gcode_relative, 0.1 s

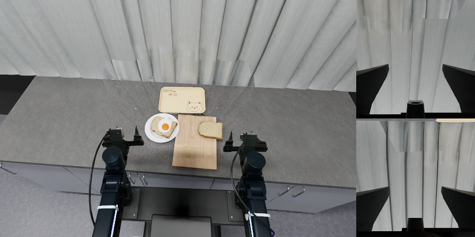R 244 -246 259, 99 -1 -12, 1 100 1, 84. L 249 249 278, 100 1 -9, -2 100 -7, 84. Camera -190 -1 996, 57 3 -82, 3 -100 -2

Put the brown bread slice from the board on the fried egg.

T1 G91 G1 X6.7 Y-0.4 Z-6.9 A1.6 B2.6 C1.2 S83.8
